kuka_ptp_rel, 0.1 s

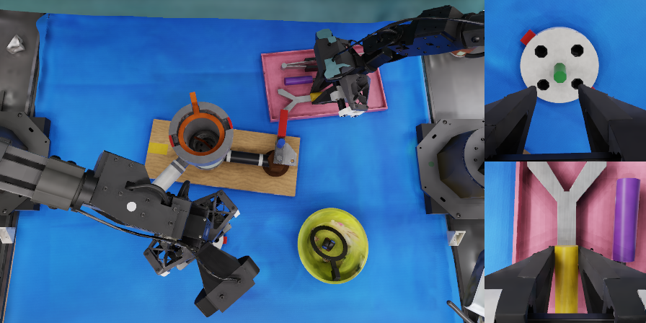R joints -42 7 49 60 29 -103, 155 -171 20, -10 48 -87, 98 18 -1, 16. L joints -16 17 12 -7 54 37, -141 59 78, -13 -9 -99, -64 77 1, 30. Camera -129 7 668, 21 -3 -98, 1 -100 3

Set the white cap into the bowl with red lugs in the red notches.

R: GRIP(0.0)
L: PTP_REL {A1 0.07, A2 -0.01, A3 -0.06, A4 -0.01, A5 0.05, A6 0.09}
